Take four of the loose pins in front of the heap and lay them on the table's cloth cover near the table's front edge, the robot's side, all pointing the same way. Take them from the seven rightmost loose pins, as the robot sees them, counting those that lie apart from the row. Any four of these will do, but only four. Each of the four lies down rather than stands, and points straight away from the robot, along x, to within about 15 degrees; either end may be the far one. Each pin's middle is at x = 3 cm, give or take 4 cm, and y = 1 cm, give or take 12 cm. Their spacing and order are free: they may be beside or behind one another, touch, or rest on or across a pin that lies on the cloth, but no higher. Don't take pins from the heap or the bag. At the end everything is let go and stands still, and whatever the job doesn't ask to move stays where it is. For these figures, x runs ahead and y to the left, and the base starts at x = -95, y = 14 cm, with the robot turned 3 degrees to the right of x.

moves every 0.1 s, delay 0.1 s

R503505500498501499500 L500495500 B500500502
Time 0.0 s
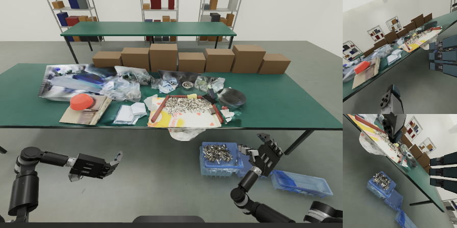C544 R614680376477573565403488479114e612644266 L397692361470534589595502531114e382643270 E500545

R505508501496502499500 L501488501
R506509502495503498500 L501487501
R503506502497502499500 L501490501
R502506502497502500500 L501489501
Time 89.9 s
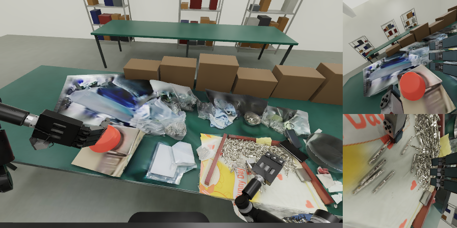C543 R635713358516599507401516496114e609645264 L397624361470533589595502531114e360626300 E500545

R500500498
R500499498
R500500498
hold
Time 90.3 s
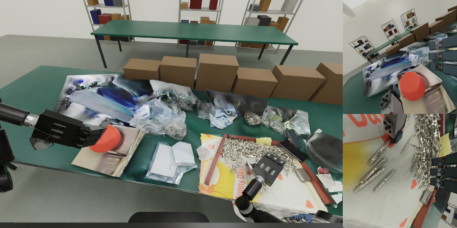C543 R635713357516599507401516496114e610645263 L397624361470533589595502531114e360626300 E500545

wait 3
R498499502500495500500
R496499504499490500500
R496500504499490500500
R495500503500491500500
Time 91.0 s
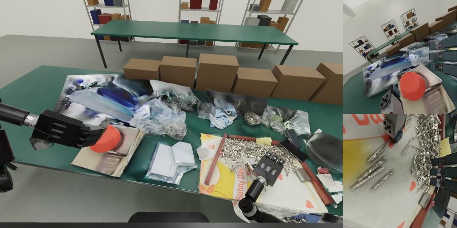C543 R634713357515599508402515488114e613645260 L397624361470533589595502531114e360626300 E500545

R497500502500494500500
R500500499
R501500496
R501500495
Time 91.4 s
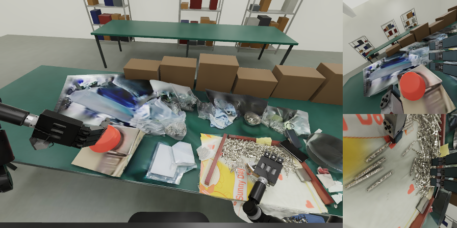C543 R633713358514599509403515481114e617644258 L397624361470533589595502531114e360626300 E500545

R501500496
R501499497
R501499497
R501500497
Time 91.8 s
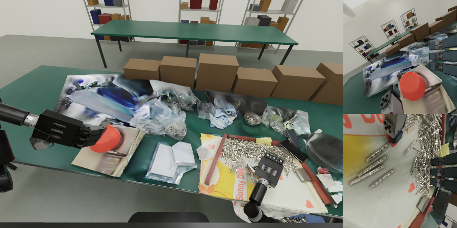C543 R634713356514599509403515481114e618644257 L397624361470533589595502531114e360626300 E500545

R501500497
R501500497
R501500497
R501500498
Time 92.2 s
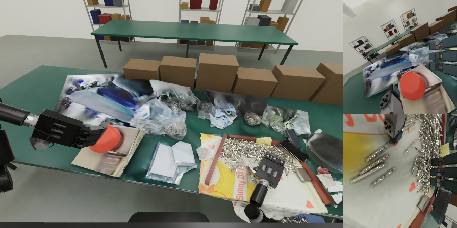C543 R634713355514599509403515481114e619644256 L397624361470533589595502531114e360626300 E500545

R501500498
R500500498
R500500497
R501499497
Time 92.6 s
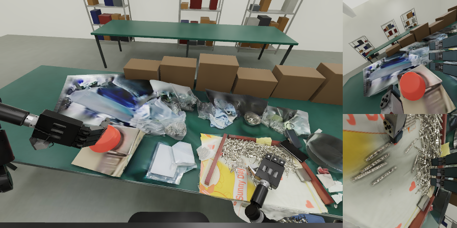C543 R634713354514599509403516480114e619644255 L397624361470533589595502531114e360626300 E500545

R501500498
R501500498
R500499498
hold
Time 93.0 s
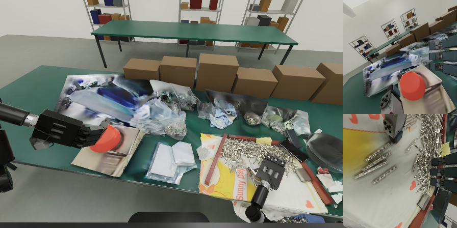C543 R634713353514599509403516480114e620644254 L397624361470533589595502531114e360626300 E500545

hold
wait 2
R501500498
R502500496
R502500495
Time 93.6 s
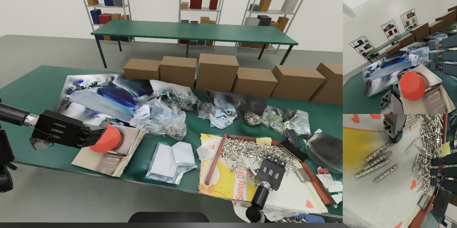C543 R634713352514599509403516480114e620644254 L397624361470533589595502531114e360626300 E500545

R501500496
R501500497
R501500497
R501500497
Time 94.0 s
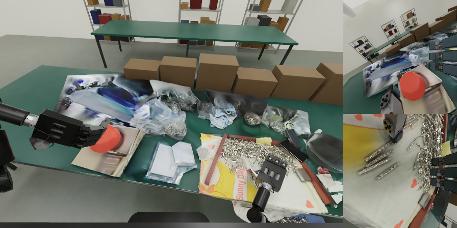C543 R635713351514599509403516480114e621643252 L397624361470533589595502531114e360626300 E500545

R502500497
R501500497
R501500497
R501500498
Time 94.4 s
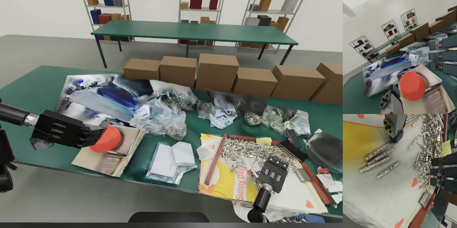C543 R635713350514599509403515480114e621643252 L397624361470533589595502531114e360626300 E500545

R501500498
R501500497
R501500497
R501500498
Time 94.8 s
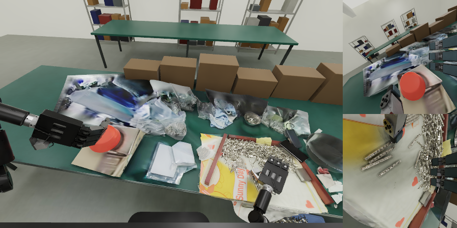C543 R635713349514599509403516480114e621643251 L397624361470533589595502531114e360626300 E500545

R501500498
R501500498
R501500498501500501500
hold
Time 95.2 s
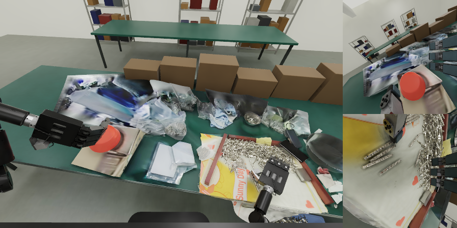C543 R636713348514599509403515480114e622643250 L397624361470533589595502531114e360626300 E500545

hold
hold
hold
R499495502499500499500
R499490504
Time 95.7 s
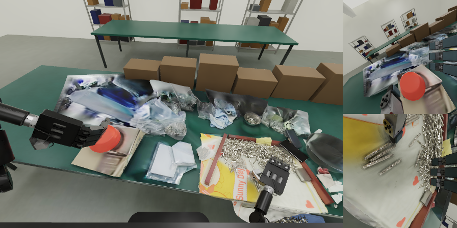C543 R636713348514599509403515480114e622643250 L397624361470533589595502531114e360626300 E500545

R499480504
R500472503500501500500
R501467503
R501465505
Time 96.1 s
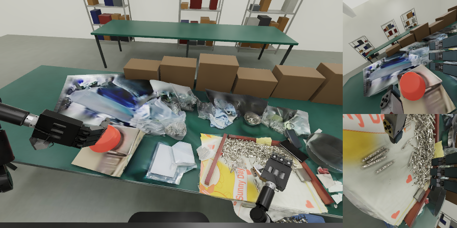C543 R636703349515599508403516481114e626641247 L397624361470533589595502531114e360626300 E500545

R501464506
R501464507
R501480504
R500496501
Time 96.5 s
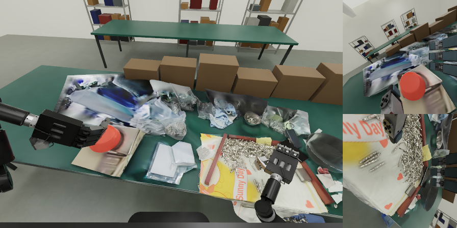C543 R636689352515599509403516481114e631639244 L397624361470533589595502531114e360626300 E500545

hold
hold
hold
hold
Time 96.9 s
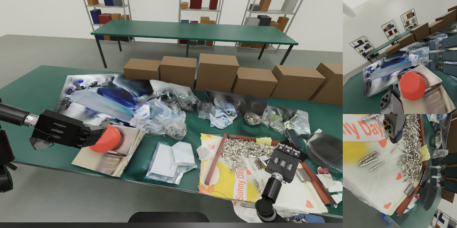C543 R636688352515599509403516481114e632639244 L397624361470533589595502531114e360626300 E500545

hold
hold
hold
hold
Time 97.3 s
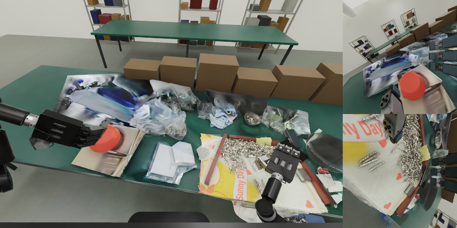C543 R636688352515599509403516481114e632639244 L397624361470533589595502531114e360626300 E500545

hold
hold
hold
hold
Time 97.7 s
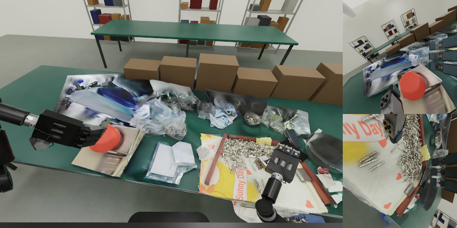C543 R636688352515599509403516481114e632639244 L397624361470533589595502531114e360626300 E500545

done
